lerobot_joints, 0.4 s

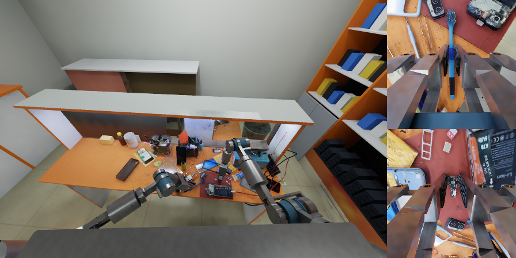R joints 134 -99 -95 -45 -2 90 123, 467 -178 18, 0 0 -100, -92 38 0, 19. L joints -98 -95 145 -82 -7 61 8, 429 -4 19, 24 -44 -87, -88 -47 -1, 9. Torso joints 193. Base. Camera 56 2 876, 73 -1 -68, -2 -100 -1
{"right_j1.pos": 134.4, "right_j2.pos": -98.9, "right_j3.pos": -95.5, "right_j4.pos": -45.3, "right_j5.pos": -2.4, "right_j6.pos": 90.2, "right_j7.pos": 122.6, "right_grip.pos": 20, "left_j1.pos": -97.7, "left_j2.pos": -94.6, "left_j3.pos": 144.8, "left_j4.pos": -82.3, "left_j5.pos": -7.4, "left_j6.pos": 61.0, "left_j7.pos": 8.4, "left_grip.pos": 10, "t1.pos": 193.0, "forward.pos": 0.0, "left.pos": 0.0, "turn_left.pos": 0.0}

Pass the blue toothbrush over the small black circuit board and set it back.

{"right_j1.pos": 134.4, "right_j2.pos": -98.9, "right_j3.pos": -95.5, "right_j4.pos": -45.2, "right_j5.pos": -2.6, "right_j6.pos": 90.0, "right_j7.pos": 122.6, "right_grip.pos": 31, "left_j1.pos": -97.7, "left_j2.pos": -94.6, "left_j3.pos": 144.8, "left_j4.pos": -82.3, "left_j5.pos": -7.0, "left_j6.pos": 60.9, "left_j7.pos": 8.4, "left_grip.pos": 26, "t1.pos": 193.0, "forward.pos": 0.0, "left.pos": 0.0, "turn_left.pos": 0.0}
